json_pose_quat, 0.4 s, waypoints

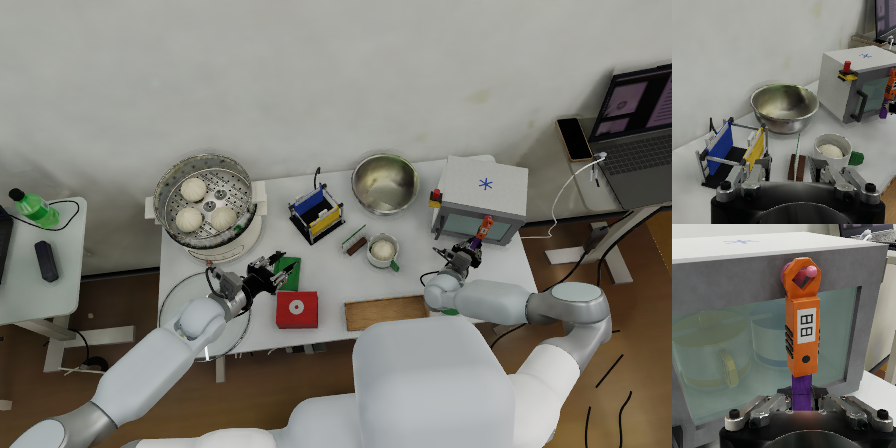R 542 -420 78, 65 -61 -45, -68 -73 1, 19. L 465 156 290, 61 -61 -50, -71 -71 1, 41. Camera 14 57 1409, 43 -3 -90, -11 -99 -2
{"right": {"position": [0.542, -0.420, 0.078], "rotation": [0.197, 0.793, -0.311, 0.486], "gripper": 0.019}, "left": {"position": [0.465, 0.156, 0.290], "rotation": [0.195, 0.801, -0.329, 0.461], "gripper": 0.041}}

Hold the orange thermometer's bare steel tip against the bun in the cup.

{"right": {"position": [0.541, -0.419, 0.076], "rotation": [0.195, 0.792, -0.309, 0.489], "gripper": 0.040}, "left": {"position": [0.464, 0.156, 0.290], "gripper": 0.042}}
